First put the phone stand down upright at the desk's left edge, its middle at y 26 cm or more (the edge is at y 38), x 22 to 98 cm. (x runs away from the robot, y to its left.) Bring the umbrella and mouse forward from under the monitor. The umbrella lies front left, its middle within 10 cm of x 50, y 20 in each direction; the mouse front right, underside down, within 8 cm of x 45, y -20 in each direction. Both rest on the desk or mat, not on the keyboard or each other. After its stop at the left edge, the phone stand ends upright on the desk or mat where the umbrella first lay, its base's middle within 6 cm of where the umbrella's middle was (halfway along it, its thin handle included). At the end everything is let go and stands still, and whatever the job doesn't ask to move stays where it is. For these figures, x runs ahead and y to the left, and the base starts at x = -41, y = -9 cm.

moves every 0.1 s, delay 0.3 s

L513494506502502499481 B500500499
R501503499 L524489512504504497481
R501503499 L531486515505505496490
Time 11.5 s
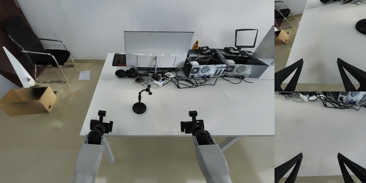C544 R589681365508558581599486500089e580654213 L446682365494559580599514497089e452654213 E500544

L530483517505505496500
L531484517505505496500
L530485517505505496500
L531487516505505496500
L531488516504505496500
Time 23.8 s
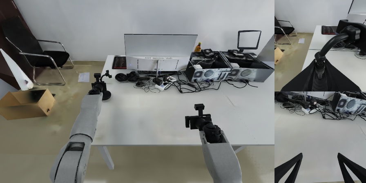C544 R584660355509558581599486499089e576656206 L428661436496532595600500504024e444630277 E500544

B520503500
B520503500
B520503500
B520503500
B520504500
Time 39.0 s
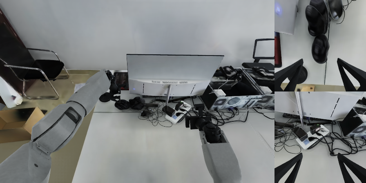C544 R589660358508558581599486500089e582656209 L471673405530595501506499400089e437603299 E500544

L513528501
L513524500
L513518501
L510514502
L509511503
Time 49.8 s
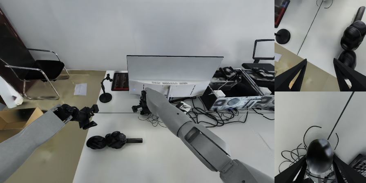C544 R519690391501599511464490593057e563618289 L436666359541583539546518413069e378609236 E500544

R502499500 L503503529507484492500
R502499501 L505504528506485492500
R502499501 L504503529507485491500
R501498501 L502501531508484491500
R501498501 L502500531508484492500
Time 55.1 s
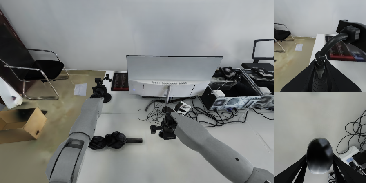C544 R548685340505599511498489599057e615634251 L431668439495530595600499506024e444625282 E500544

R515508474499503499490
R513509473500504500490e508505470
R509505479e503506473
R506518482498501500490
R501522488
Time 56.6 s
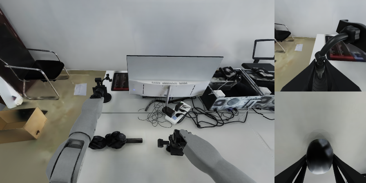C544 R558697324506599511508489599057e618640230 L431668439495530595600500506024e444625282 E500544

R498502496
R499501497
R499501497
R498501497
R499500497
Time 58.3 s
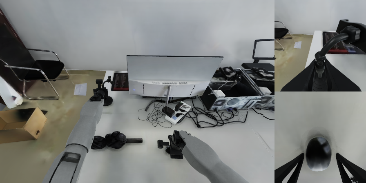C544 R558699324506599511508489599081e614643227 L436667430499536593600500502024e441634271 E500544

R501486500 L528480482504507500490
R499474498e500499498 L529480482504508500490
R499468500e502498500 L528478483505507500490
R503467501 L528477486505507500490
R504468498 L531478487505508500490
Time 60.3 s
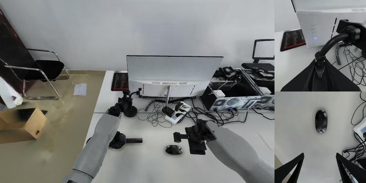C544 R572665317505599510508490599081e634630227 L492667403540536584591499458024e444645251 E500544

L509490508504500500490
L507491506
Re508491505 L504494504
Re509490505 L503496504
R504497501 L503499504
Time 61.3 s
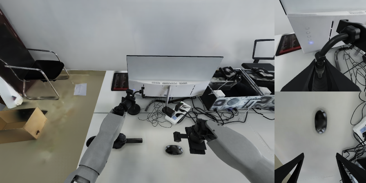C544 R572664317506599510508490599081e637627229 L496668407540531586591500458024e448644254 E500544

L502497501
L502498501
L501498501
L501498501
L500498500
L500498500500500500526
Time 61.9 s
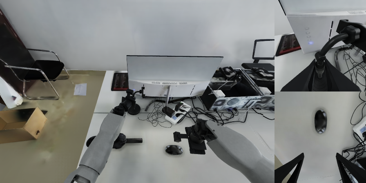C544 R572664317506599510508489599081e638626230 L497668407540531586591500458024e448644255 E500544

L500498500500500500526
L500498500500500500522
L500494502501500499505
L500493502
L500494501
L500496501
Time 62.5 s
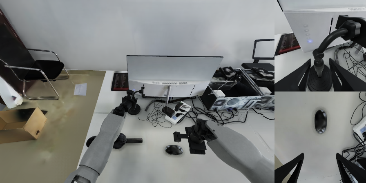C544 R572664317506599510508489599081e638626230 L497669407540532586590501457047e448644254 E500544

L494492488500500500523
L488488475500500500523
L488492476500500500513
L484499476
L486497475
L488491476
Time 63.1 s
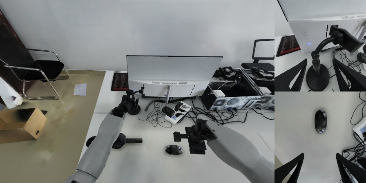C544 R572664317506599510508489599081e638626230 L496664401541530586590500457070e445646249 E500544

L491497486
L492498489
L494496488
L493494488
L492497490
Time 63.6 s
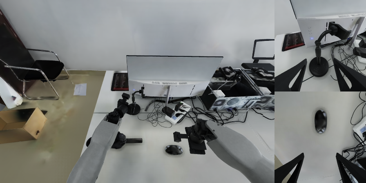C544 R572664317506599510508489599081e638626230 L491663392541532586590500457070e439648240 E500544

L493499492
L495498493
L495497493
L495498493
L494499494
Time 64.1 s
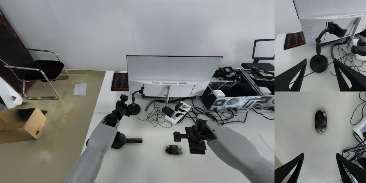C544 R572664317506599510508489599081e638626230 L489661388541531586590500457070e437649236 E500544

L496499496
L497499498
L498499500
L498499500
L498500500
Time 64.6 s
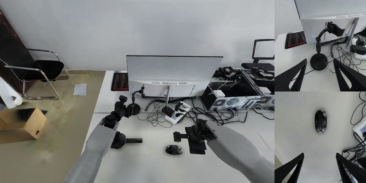C544 R572664317506599510508489599081e638626230 L488661385541531586590500457070e436649234 E500544

L498499500
hold
hold
hold
hold
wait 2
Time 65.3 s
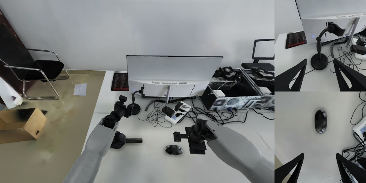C544 R572664317506599510508489599081e638626230 L488661385541532586590500457070e436649234 E500544

hold
hold
hold
hold
hold
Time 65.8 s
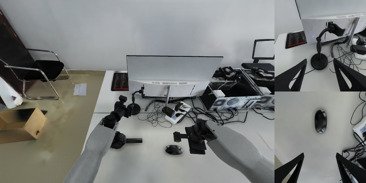C544 R572664317506599510508489599081e638626230 L488661385541532586590500457070e436649234 E500544

hold
hold
hold
hold
hold
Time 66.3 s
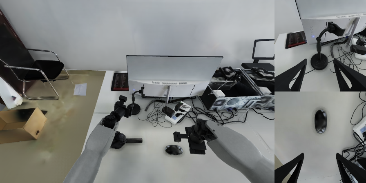C544 R572664317506599510508489599081e638626230 L488661385541532586590500457070e436649234 E500544

done
